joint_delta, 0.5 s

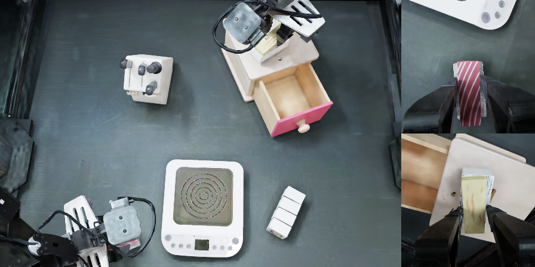R joints -31 10 -2 1 80 -72, 208 -116 163, 0 1 -100, 74 67 0, 24. L joints -40 1 38 35 43 -87, -154 159 55, 17 -41 -90, -93 -38 0, 24. Camera -209 11 777, 34 1 -94, 1 -100 -1

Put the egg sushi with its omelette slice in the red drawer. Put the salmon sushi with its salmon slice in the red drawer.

R713256771303364898476 L592434420426561675476
